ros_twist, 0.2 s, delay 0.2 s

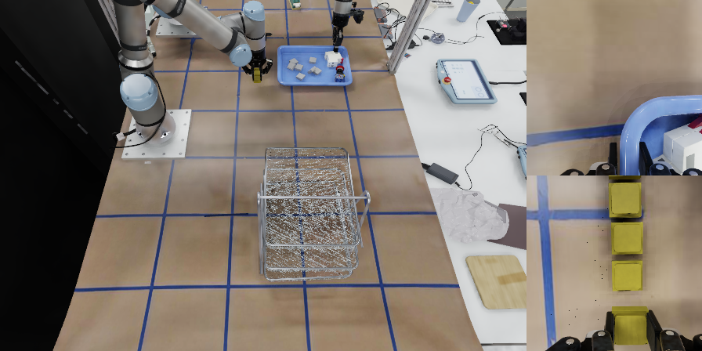R 398 -99 48, 1 0 -100, 100 1 1, 30. L 775 122 20, -1 -26 -96, -2 -96 26, 21. Camera 430 -1127 988, 0 49 -87, 100 0 -1

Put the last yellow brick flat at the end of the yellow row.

right_twist: {linear: {x: 0.001, y: 0.000, z: -0.032}, angular: {x: 0.00, y: 0.00, z: 0.00}}
right_gripper: {position: 0.017}
left_twist: {linear: {x: -0.001, y: 0.011, z: 0.048}, angular: {x: 0.00, y: 0.00, z: 0.00}}
left_gripper: {position: 0.035}
